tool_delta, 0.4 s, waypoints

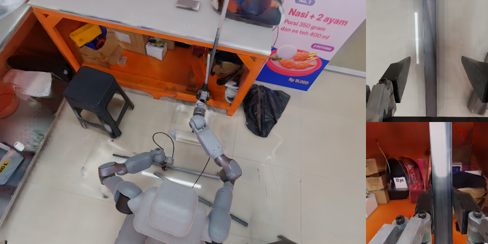R 208 1207 810, 22 4 97, 97 0 -22, 21. L -46 1732 361, 20 98 -5, -22 -1 -97, 61. Camera 1787, 4 91 40, 100 -5 0

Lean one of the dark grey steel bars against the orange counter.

R503499503499501500479 L500500500500500500499
